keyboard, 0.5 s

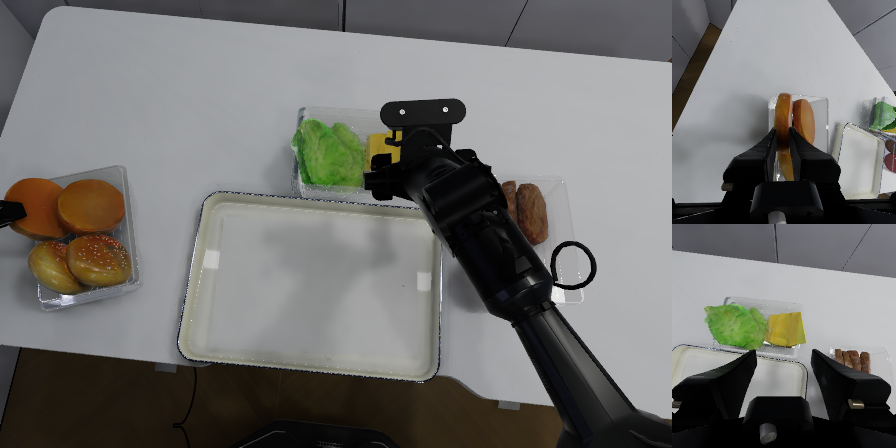R 107 596 283, -3 84 55, 100 -1 6, 72. L -443 663 243, 34 83 45, 86 -46 21, 16. Camera 759, 1 95 33, 100 -1 0

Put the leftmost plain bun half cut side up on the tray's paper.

R> x1 L> d16 r50 w1 i11 e4 j15 x1
